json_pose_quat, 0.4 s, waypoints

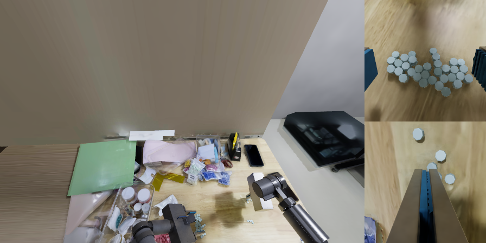R 402 -337 33, 24 0 -97, -97 -1 -24, 0. L 284 -65 53, 26 -66 -70, -93 -37 0, 74. Base. Camera 55 0 843, 75 0 -66, 0 -100 0
{"right": {"position": [0.402, -0.337, 0.033], "rotation": [0.085, -0.705, 0.699, -0.085], "gripper": 0.000}, "left": {"position": [0.284, -0.065, 0.053], "rotation": [0.215, 0.765, -0.516, 0.318], "gripper": 0.074}, "base": [0.000, 0.000, 0.000]}

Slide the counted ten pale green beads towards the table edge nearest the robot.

{"right": {"position": [0.423, -0.343, 0.034], "rotation": [0.084, -0.705, 0.699, -0.085]}, "left": {"rotation": [0.215, 0.765, -0.517, 0.318]}}
